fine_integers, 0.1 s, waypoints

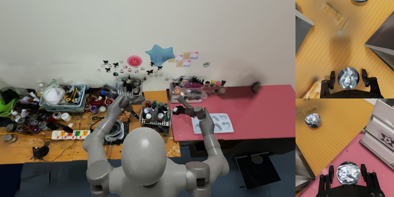R 564 -222 44, 50 55 -67, 74 -68 0, 57. L 529 114 21, 10 -27 -96, -79 -60 9, 58. Camera -87 -15 1191, 56 2 -83, 0 -100 -3
56382,-22180,4434,-23834,-10512,-10665,5700,52950,11435,2057,26210,-12839,3080,5777

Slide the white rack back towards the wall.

55382,-22190,7426,-23845,-10482,-10668,5838,52935,11446,4054,26124,-12852,3055,5796
